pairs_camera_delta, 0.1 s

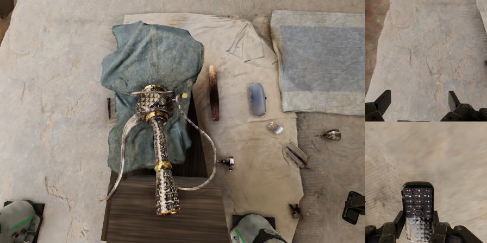R 635 318 557, -10 42 90, 89 45 -11, 46. L -713 -16 330, 5 -27 96, 100 3 -4, 88. Camera 685, -2 -20 -98

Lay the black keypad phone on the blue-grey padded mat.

R: position x=-1 y=-1 z=-6 rotation rx=-0.3 ry=+0.1 rz=+0.2 grip=-40
